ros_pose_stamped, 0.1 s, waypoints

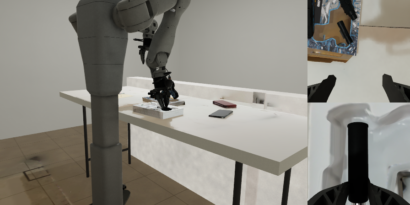R 257 -138 27, -1 -26 -97, -100 5 -1, 22. L 458 204 251, -22 -13 -97, -97 11 21, 57. Camera -651 -938 282, 71 69 -18, 70 -72 0
right_pose: {position: {x: 0.2573, y: -0.1377, z: 0.0271}, orientation: {x: 0.684, y: -0.718, z: 0.091, w: 0.091}}
right_gripper: {position: 0.0221}
left_pose: {position: {x: 0.4583, y: 0.2039, z: 0.2512}, orientation: {x: 0.668, y: -0.733, z: -0.026, w: 0.127}}
left_gripper: {position: 0.0569}

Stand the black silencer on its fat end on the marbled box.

right_pose: {position: {x: 0.2607, y: -0.1349, z: 0.0797}, orientation: {x: 0.685, y: -0.718, z: 0.090, w: 0.090}}
right_gripper: {position: 0.0000}
left_pose: {position: {x: 0.4577, y: 0.2043, z: 0.2508}, orientation: {x: 0.668, y: -0.733, z: -0.026, w: 0.126}}
left_gripper: {position: 0.0585}
